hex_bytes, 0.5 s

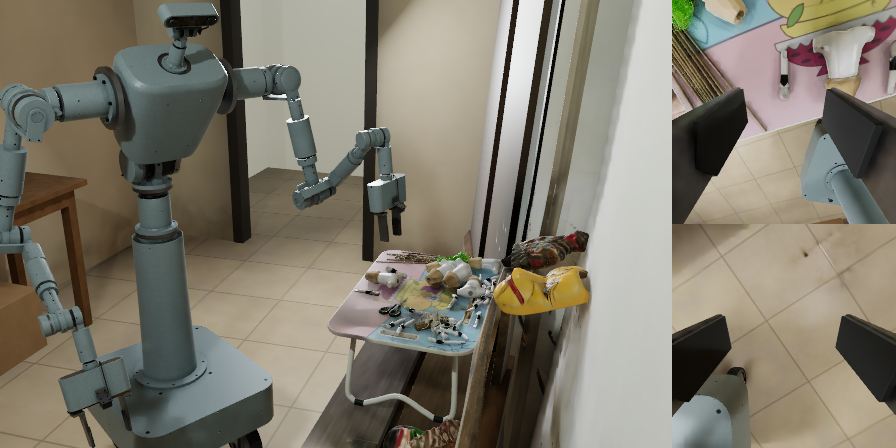R -567 1058 1367, 24 94 -25, -77 2 -64, 88. L 169 725 1897, 10 99 -6, -62 1 -78, 60. Base. Camera 855, 0 34 94, 100 0 0

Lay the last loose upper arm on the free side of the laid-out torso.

done
